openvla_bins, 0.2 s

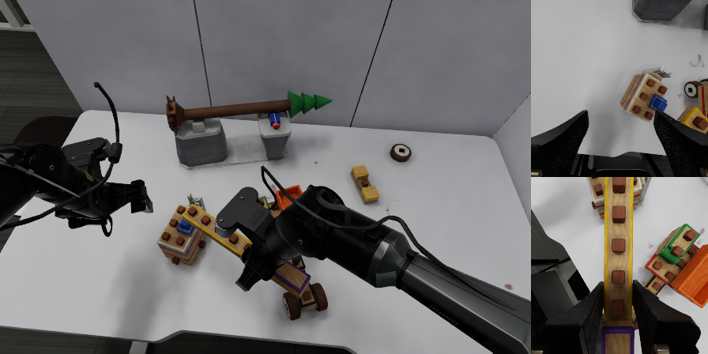R -13 132 555, -30 40 87, 58 -65 50, 31. L -253 62 595, 14 34 93, 97 -24 -6, 82. Camera 697, 0 -57 -82

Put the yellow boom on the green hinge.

131 112 132 130 144 150 0 143 123 122 132 135 154 210
